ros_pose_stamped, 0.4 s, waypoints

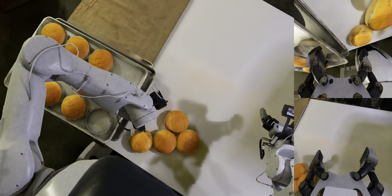R 553 -349 179, 78 21 -59, 24 -97 -2, 119. L 269 93 83, -9 5 -99, -50 -87 0, 100. Camera 227 11 1155, 13 8 -99, 52 -85 0
right_pose: {position: {x: 0.5527, y: -0.3486, z: 0.1788}, orientation: {x: -0.885, y: -0.106, z: -0.450, w: 0.063}}
right_gripper: {position: 0.1188}
left_pose: {position: {x: 0.2690, y: 0.0935, z: 0.0832}, orientation: {x: -0.964, y: 0.259, z: 0.052, w: 0.013}}
left_gripper: {position: 0.1000}

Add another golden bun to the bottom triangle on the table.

right_gripper: {position: 0.1202}
left_pose: {position: {x: 0.2843, y: 0.2583, z: 0.0974}, orientation: {x: -0.965, y: 0.261, z: 0.017, w: 0.004}}
left_gripper: {position: 0.0997}
